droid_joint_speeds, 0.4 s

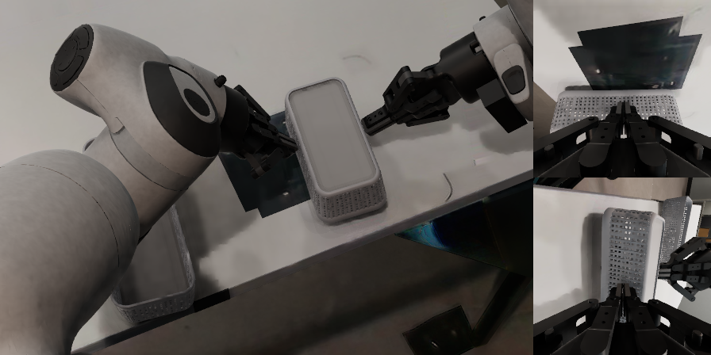R joints -23 43 7 -88 51 106 92, 676 -267 71, 7 82 -57, -4 57 82, 1. L joints -12 45 -15 -85 -43 139 -124, 679 -142 65, 4 -66 -75, 100 1 5, 1. Camera 144 43 859, 52 -16 -84, -29 -96 0

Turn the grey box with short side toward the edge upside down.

[-0.03, -0.05, 0.00, -0.11, 0.09, 0.10, -0.11, 1.00, 0.00, 0.03, 0.01, -0.03, -0.01, 0.08, 0.07, 1.00]
